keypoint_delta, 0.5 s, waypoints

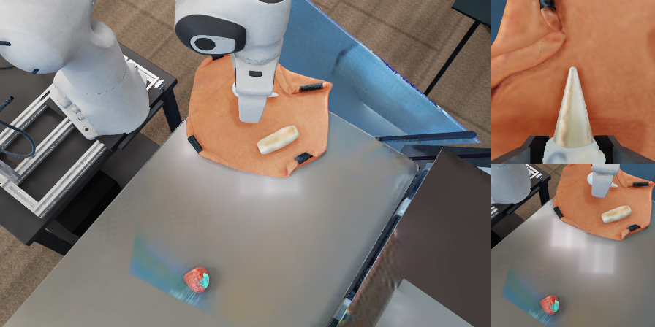R 7 761 483, -8 100 0, -4 0 -100, 35. Camera 795, 0 92 39, 100 0 0

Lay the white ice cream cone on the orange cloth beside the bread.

R502504497502501465503501534
